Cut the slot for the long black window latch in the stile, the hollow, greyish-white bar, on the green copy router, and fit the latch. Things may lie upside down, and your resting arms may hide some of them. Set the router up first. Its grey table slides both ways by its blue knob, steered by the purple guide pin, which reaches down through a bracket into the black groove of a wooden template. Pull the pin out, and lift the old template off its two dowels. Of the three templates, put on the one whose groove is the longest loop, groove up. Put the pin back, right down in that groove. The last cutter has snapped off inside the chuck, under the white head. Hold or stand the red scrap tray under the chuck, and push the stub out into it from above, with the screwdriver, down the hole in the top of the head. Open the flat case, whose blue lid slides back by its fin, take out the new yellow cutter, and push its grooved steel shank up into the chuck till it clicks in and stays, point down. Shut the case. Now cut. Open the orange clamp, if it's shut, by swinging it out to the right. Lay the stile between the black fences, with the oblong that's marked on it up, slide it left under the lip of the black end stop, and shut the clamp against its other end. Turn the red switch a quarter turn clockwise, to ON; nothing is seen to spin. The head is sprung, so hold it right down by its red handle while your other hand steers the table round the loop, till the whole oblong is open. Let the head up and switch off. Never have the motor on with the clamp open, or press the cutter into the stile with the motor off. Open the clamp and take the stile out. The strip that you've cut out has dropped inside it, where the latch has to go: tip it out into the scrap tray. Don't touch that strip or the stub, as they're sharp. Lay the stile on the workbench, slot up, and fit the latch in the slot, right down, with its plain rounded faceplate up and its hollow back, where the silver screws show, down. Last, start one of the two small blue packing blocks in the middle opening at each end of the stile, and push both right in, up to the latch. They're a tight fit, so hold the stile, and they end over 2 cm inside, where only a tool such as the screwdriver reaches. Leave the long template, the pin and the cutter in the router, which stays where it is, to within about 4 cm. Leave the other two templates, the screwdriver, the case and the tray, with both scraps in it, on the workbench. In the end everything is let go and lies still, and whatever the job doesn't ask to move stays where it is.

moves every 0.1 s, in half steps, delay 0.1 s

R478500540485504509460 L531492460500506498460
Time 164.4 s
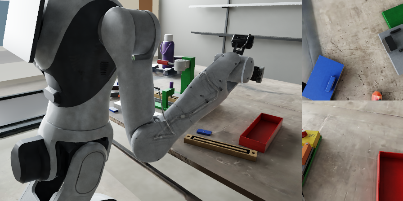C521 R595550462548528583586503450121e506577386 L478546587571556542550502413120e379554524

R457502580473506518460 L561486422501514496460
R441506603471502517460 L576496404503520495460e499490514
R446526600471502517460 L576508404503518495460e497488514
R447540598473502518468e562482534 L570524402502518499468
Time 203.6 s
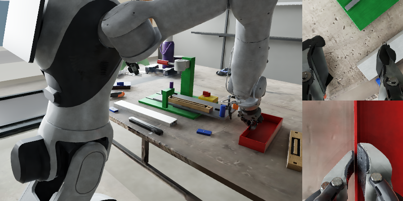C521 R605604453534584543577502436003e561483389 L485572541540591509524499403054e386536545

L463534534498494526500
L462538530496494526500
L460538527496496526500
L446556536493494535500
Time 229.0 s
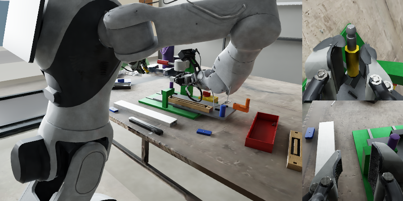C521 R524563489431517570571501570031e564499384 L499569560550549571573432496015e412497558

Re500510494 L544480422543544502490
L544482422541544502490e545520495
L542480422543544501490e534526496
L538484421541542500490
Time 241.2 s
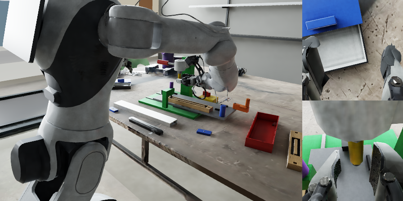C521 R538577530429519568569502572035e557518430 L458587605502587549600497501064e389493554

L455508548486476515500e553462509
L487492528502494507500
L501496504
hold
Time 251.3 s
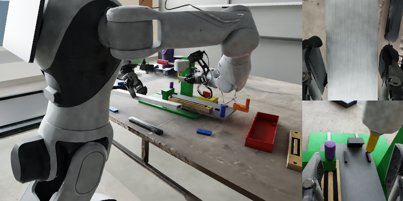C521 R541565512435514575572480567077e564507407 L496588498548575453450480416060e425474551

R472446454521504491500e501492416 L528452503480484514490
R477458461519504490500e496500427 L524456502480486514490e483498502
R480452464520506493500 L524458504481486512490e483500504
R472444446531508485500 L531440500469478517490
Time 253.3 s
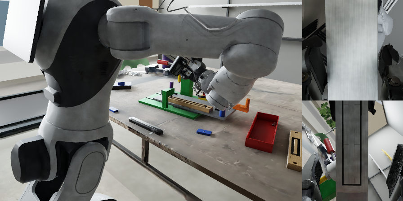C521 R533538481449469580553415501080e558510367 L519532495551540424556417494060e415472551

L502494500
L502494500
L502494500
R486494521 L502494500
R473488541 L502494500
R466484547 L502494500
R469486542
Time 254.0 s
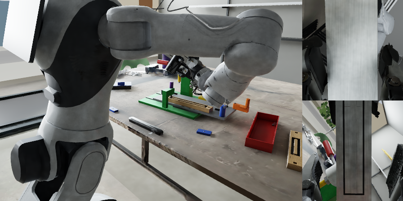C521 R530537486449469580553415501080e560510370 L520531495551540424555417494060e415472551

R479490528
R482492522500500502500
R484492523
R485492519
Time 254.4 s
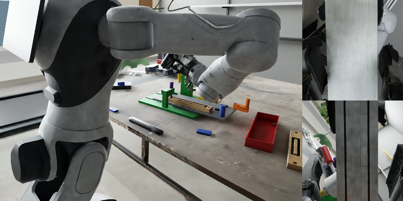C521 R526535492449469580554416501080e562510375 L520531495551540424555417494060e415472551

R488494516e502508507
R491494512e501510504
R491496510
R491496510
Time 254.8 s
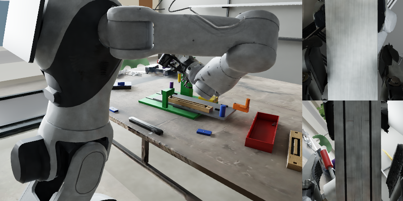C521 R524534496450468580554416501080e562511377 L520531495551539424555417494060e415472551

R489496510
R491494510
R495496505502500500460
R498498501502502500460
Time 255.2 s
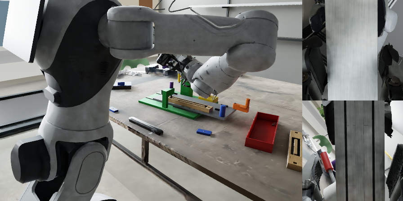C521 R522533498450468580554416501068e563511379 L520531495551539424555417494060e415472551

R498500500500500500460
R496504499498500500460
R496504499498500500460
R496504499498498500460
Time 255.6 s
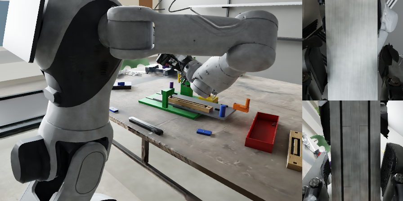C521 R523533498450468581554416500060e563511379 L519531495551540424556417494060e415472551

R496504499
R496504499
R496504499
R496504499
R496504499
R496504499
R496504499
R496504499
R496504499 L500500500500500500521
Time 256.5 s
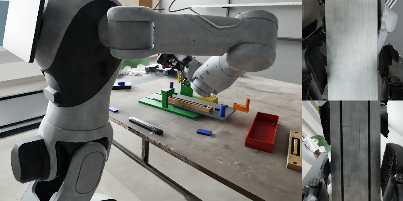C521 R523533498450468580554416500060e563511379 L520531495551540424555417494060e415472551

R496504499 L500500500500500500521
R496504499 L500502500500500500517
L498506501
L498506501
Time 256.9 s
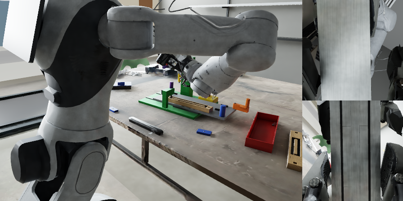C521 R522533498449469580554416501060e563511379 L520530495552539424554416494079e415472551

L498506501
L498506501
L498506501
L498506501
L498506501
L498504501
L500504500
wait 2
R521498489498502501490 L477488535
R540498479493504502490 L451472570
R575470506480508505490 L461480583511500488500
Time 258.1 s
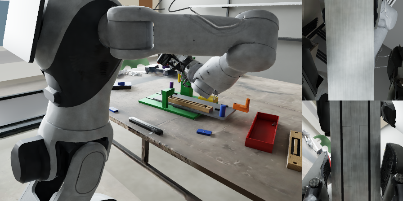C521 R526534495450470582555416503060e562509376 L515528501551539423555417494080e411473551

R598442537469512509490 L476496570524502479500e453518505
R610420546467514506490 L487514561534506471465e464520505
R607420543466514506490 L496520557540508465465
R587442530472514505490e496486491 L498520543532506473478
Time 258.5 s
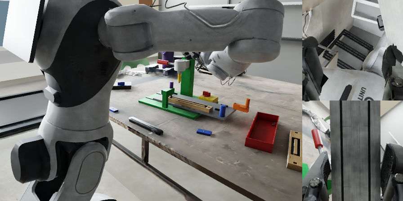C521 R546524503459492591563425522060e560504371 L512530515556546431536412471050e402475552

R565462518476510504490e498496493 L498514534523502481495
R557482512476510506490 L499514531523504483500
R557480512476510506490 L499514529521504483500
R564490508463512509490 L498520541532506473500e476522504
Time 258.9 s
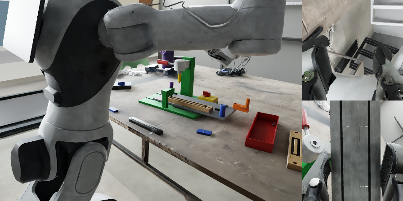C521 R556521506464507593567432530060e560501370 L512533521560549437525413457046e399476552

R578502503450518510490 L495526552542508465500e468528504
R578512495448520512490 L497526555540508465500
R568520490450518512490 L495528552542508465500
R562536483447516514490 L495530554542506465500
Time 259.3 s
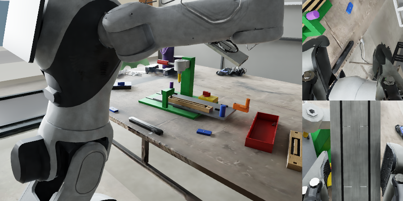C521 R571526504474543586578457545060e560494375 L513538535571550450498431428046e394481553

R559544480445518513490 L495530554542508465500
R552558472446518511490 L495530554542508465500
R546566466445518513490e505476553 L495530554541508467500e473542501
R526588455450516512490e505494536 L493532554541508467500e475546502
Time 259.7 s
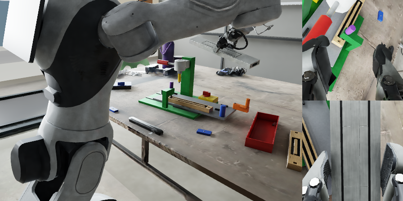C521 R581539496478573565587486546060e561488383 L513542547580545461478461411046e389486553

R507602448456514512490 L495528554540506465500
R480610441469508509490 L498532549537510466500
R461604441484504504490 L502534542537514468500
R443602438495502503490e498556435 L518534511521522481500
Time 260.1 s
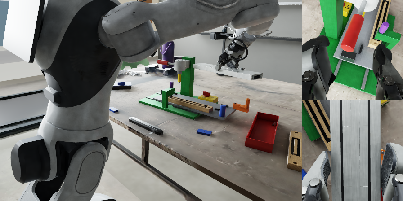C521 R580557487478584549591499542060e562489385 L513545556587534466466493406046e388492554

R435600438e493562428 L533532482508530494500
R437592470501494504490 L525520484504520499500
R447584499499486504490 L509510498
R473560543500480502490 L500504502
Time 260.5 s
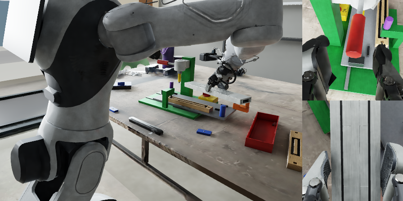C521 R569577478476585548590500544060e562498377 L518549554584532455452503412046e397494556

R494538575500478502490
R502520591502474500490
R496520590501472502490e510528610
R491518586503472503490e501538603
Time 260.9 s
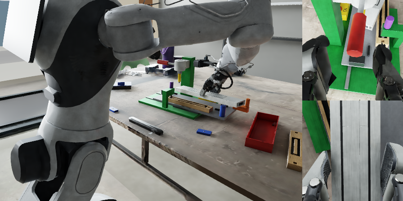C521 R566585492467584543580502560060e565500395 L518549554584532456452503412046e397494556

R485518583507472506490
R480522571508474508490
R480528565510478511490
R497520530503484503490e466470595
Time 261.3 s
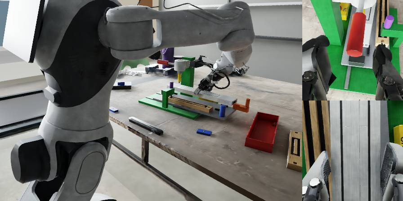C521 R560589509451578540566502575060e562504417 L517550554584532455452503412046e397494556

R513508507499494496490e483486545
R515500500
R506496500
R501496502
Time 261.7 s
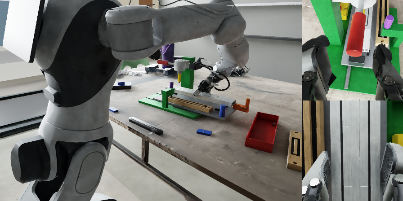C521 R561591510452579538564502577060e559501426 L517550554584532455452503412046e397494556

R501496502
R501496502
R501496502
R501508504500500500506
R500520506
R499528506
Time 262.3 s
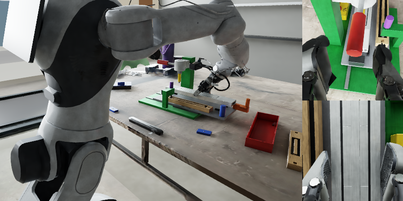C521 R561592510452579538564501577060e559502427 L517550554584532455452503412046e397494556

R499528504
R500522502
R500516500e492502516
R500514502e491498518
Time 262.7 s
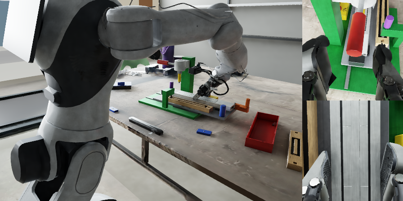C521 R561597511452579538564502577060e558505429 L517550554584532455452503412046e397494556

R502516499
R504510499
R502504499
R498502501
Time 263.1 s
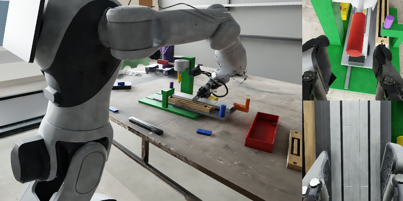C521 R561599511452579538564502577060e557505431 L517550554584532455452503412046e397494556

R495502505
R490500508
R489500510e489490518
R487500509e489490520
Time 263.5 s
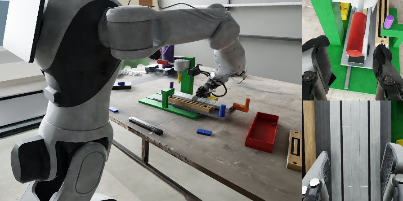C521 R559599513452579539564502577060e557505432 L517550554584532455452503412046e397494556

R490502506
R498502501
hold
hold
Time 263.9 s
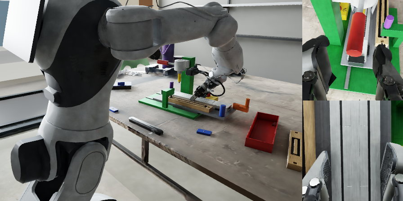C521 R558599514452579538564501577060e556504434 L517550554584532455452503412046e397494556

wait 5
R498500501500500500514
R500498500500500500509
hold
R503502497
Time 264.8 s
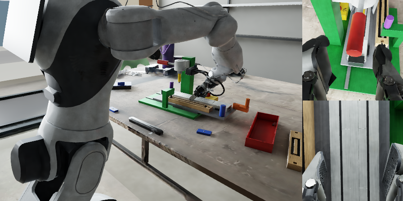C521 R558598514452579539564501577069e556502433 L517550554584532455452503412046e397494556

R516462485
R532422473500502500500
R561410464500516498471
R573420454499526498471
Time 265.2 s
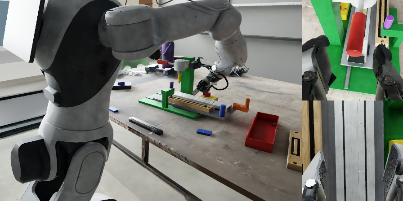C521 R562588512452578540566501575064e557497429 L517550554584532455452503412046e397494556

R589442442498534500482
R602460439498542500500
R607480434498544500500
R605486434498544500500
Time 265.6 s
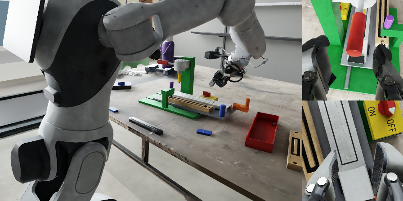C521 R582576501466578553585502552041e560487416 L517550554584532455452503412046e397494556

R608496432498546500500
R606502432498546500500
R601526433498544501500e515526450
R599542436498542501500e517544455
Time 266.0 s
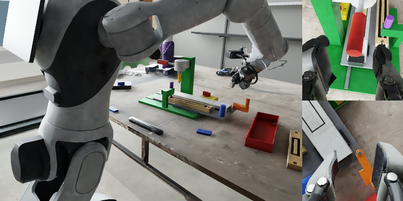C521 R604576489486578561598501521041e562486407 L517550554584532455452503412046e397494556

R555532460498524501500
R514514485
hold
R501504496
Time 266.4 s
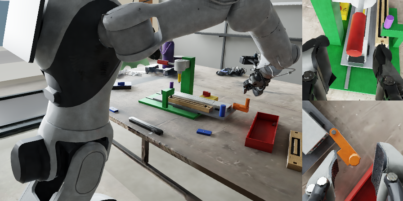C521 R611580485492578561599502511041e563490403 L517550554584532455452503412046e397494556

R501504496
R501504496
R499504496
R499504496
R499504496
R499504496
R499504496
R499504496
R499504496
R501504496
R501504496
R501502496
hold
R500504498
R500504498
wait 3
R497522497
R495542497500502500500
R495550497500502500495
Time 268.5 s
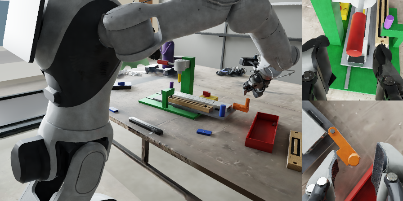C521 R611583485492579561599502510041e563491403 L517550554584532455452503412046e397494556

R495546497500500502495
R499534498500500502492
R500524500500500500494e503522497
R500512502500500500490e502514492
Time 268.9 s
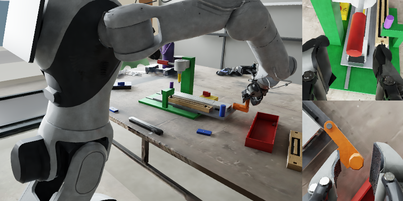C521 R610591484492579561599503510033e564496405 L517550554584532455452503412046e397494556

R500504500500500500490
R502498499500500500490
R502498499500500500490
R502500499500502500490
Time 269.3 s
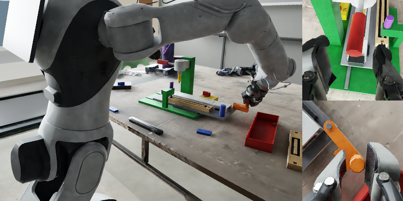C521 R610592484492579561599503510018e564497404 L517550554584532455452503412046e397494556

R500500500500502500491
R498500500500500500492
R498500500500500500495
R498500500502500500495
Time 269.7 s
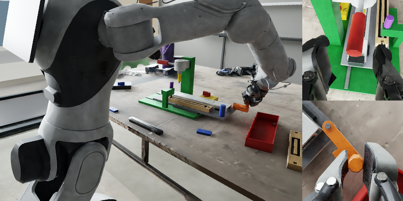C521 R611592484492579561600502509017e564497403 L517550554584532455452503412046e397494556

R489500487502504500505
R479500476500510500500
R470500472500514502500
R468500473500514502500
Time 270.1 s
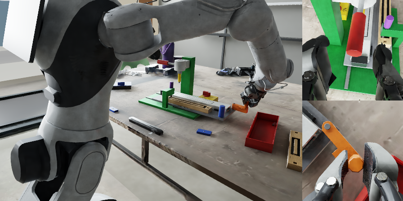C521 R608592481498578562600501502017e564494398 L517550554584532455452503412046e397494556

R462500478500516502500
R459500483500520502500
R453500490499522504500
R451500496499526504500
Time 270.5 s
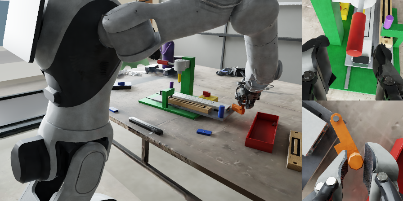C521 R603592478508579561599501486017e563490390 L517550554584532455452503412046e397494556

R463500501501514502500e495502470
R475500502e499508481
R489500501
R491500502
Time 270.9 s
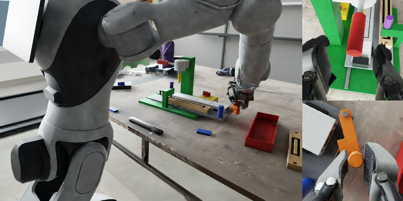C521 R599592478512578561598501479017e562489386 L517550554584532455452503412046e397494556

R491500502
R493502502
R493502502
R494500500
R494500500
R494502500
R494502500
R494500500
R494500500
R494502500
R500500498
R505500497
R512500495
R516500494
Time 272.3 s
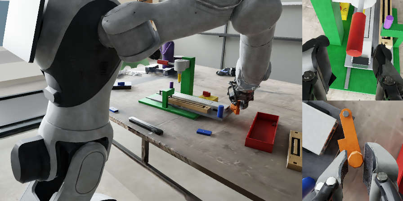C521 R599591478511578561598503480017e562490386 L517550554584532455452503412046e397494556

R515500500
R511500505
R511500507
R510500509
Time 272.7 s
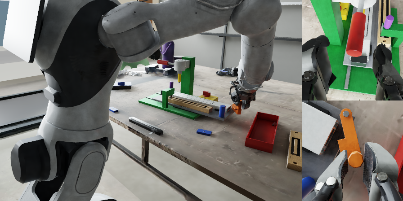C521 R601591479510578561598503480017e562490387 L517550554584532455452503412046e397494556

R501500504500510500500
R491500502500518500500
R484500500500520502500
R481500501500520502500
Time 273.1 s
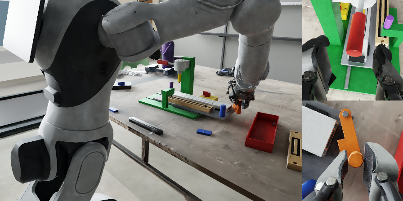C521 R601592480516578560596502472017e562490387 L517550554584532455452503412046e397494556

R479500503500522500500
R478500505500524500500e501508488
R476500506500524502500e502512490
R475500508501526502500
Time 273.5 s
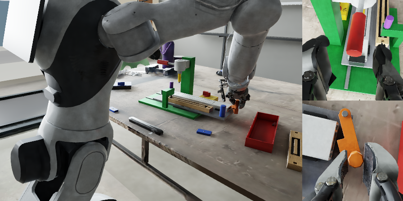C521 R598592480529579554588501452017e562490386 L517550554584532455452503412046e397494556

R475500510501526502500
R477500511501524502500
R481500510501512502500
R483500510501512502500
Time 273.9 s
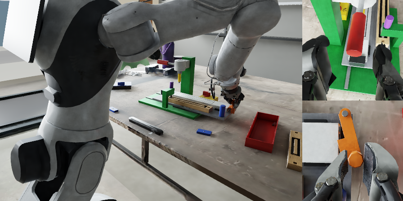C521 R596592481537579549579502438017e563492387 L517550554584532455452503412046e397494556

R481500512502518500500
R483500512502514500500
R482500514501514502500
R480500516500518502500
